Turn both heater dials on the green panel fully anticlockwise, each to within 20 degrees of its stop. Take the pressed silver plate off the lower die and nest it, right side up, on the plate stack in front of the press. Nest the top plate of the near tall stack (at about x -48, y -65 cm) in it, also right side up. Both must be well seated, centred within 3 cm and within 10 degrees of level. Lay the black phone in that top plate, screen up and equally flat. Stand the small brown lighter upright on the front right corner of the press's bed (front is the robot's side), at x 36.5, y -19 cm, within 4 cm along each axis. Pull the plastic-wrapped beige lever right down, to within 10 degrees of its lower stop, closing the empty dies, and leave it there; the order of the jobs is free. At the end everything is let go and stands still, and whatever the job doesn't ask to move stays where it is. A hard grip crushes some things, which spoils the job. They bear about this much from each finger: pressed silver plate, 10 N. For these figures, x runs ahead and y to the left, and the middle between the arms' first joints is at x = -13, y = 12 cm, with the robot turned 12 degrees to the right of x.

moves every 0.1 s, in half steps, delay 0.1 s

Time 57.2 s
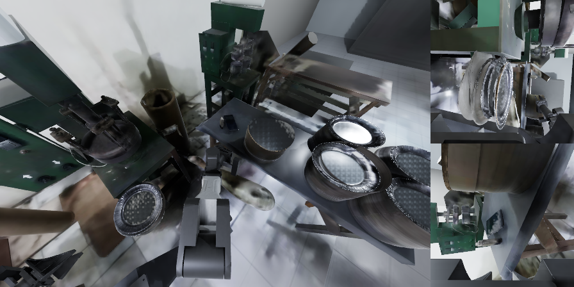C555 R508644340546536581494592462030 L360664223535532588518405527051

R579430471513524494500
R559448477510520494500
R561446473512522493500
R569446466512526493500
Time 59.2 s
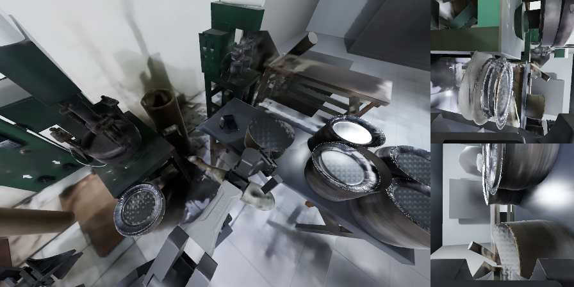C555 R558621318587523543483597483025 L360664223535532588518405527051

R585484437508540490500
R564484448506532491500
R560494445505532492500
R564500443506534491500
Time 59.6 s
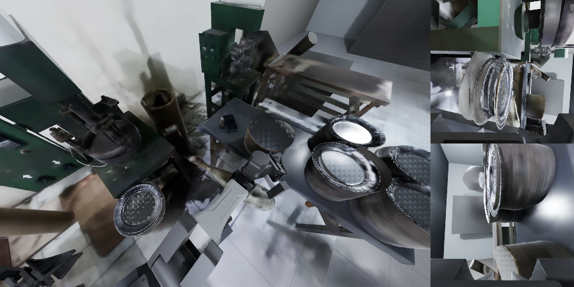C555 R569621312593520531483598487025 L360664223535532588518405527051

R573510432506540491500
R555512441504532495500
R554518447502528496500
R557516455502524496500
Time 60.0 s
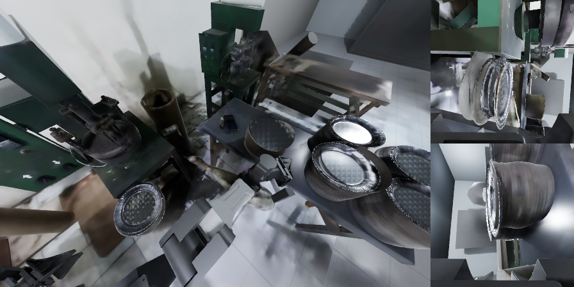C555 R579624307597517520484598492025 L360664223535532588518405527051

R556520458502524496500
R545508467502520496500
R539494475503514493500
R537486479505512492500
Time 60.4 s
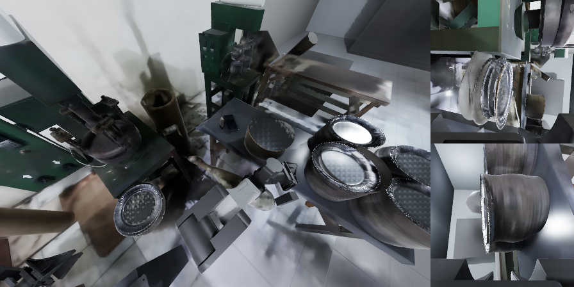C555 R587629304598518513483598493025 L360664223535532588518405527051

R533488481503510493500
R525492484501508494500
R522490486501506494500
R520488487501506494500
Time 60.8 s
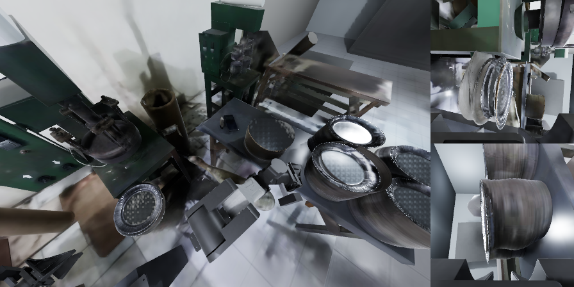C555 R591630303598518510483598494025 L360664223535532588518405527051

R519488488501506494500
R519488488501506494500
R516486488501504494500
R510484486501504494500
